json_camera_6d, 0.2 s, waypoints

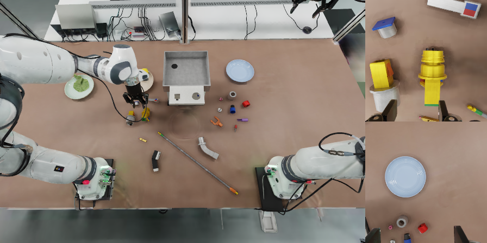R 499 -446 639, -2 30 95, 97 24 -6, 84. L -257 -87 907, -2 66 75, 100 5 -2, 50. Camera 937, -1 -35 -94
{"right": {"position": [0.499, -0.446, 0.639], "rotation": [0.247, -0.924, 0.293, 0.969, 0.240, -0.059], "gripper": 0.084}, "left": {"position": [-0.257, -0.087, 0.907], "rotation": [0.053, -0.750, 0.660, 0.998, 0.053, -0.020], "gripper": 0.050}}

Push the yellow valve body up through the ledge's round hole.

{"right": {"position": [0.499, -0.446, 0.639], "rotation": [0.247, -0.924, 0.293, 0.969, 0.240, -0.059], "gripper": 0.084}, "left": {"position": [-0.244, -0.072, 0.916], "rotation": [0.047, -0.742, 0.668, 0.999, 0.040, -0.026], "gripper": 0.050}}
